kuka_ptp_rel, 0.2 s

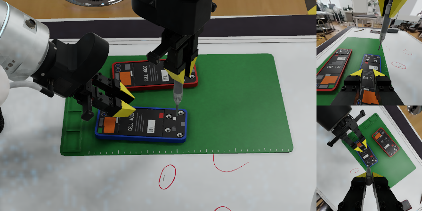R joints -157 52 1 114 -45 56 77, 697 -15 167, 3 2 -100, 79 -62 1, 14. L joints 80 58 46 100 39 63 1, 731 67 70, 6 -74 -67, -100 -9 1, 24. Camera -4 29 846, 68 -1 -73, -2 -100 0

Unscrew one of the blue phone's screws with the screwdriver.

R: PTP_REL {A1 -1.21, A2 -0.67, A3 0.25, A4 -0.10, A5 1.03, A6 -0.17, A7 19.09}
R: GRIP(0.0)
L: PTP_REL {A1 -1.24, A2 -0.19, A3 1.23, A4 -0.52, A5 -0.07, A6 0.62, A7 0.91}
L: GRIP(23.6)
